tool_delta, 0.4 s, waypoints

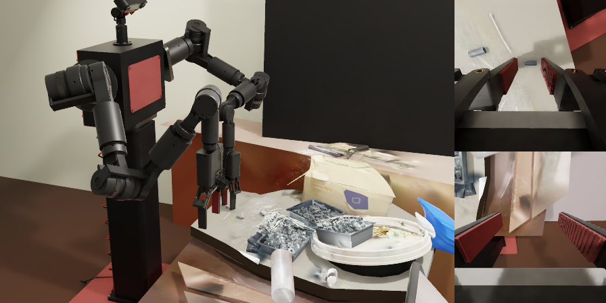R -50 695 1338, -2 100 2, -35 1 -94, 86. L 5 891 1853, 0 100 0, -64 0 77, 40. Camera 912, 0 34 94, 100 0 0

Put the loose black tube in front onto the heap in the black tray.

R500500500 L498500508500500501503
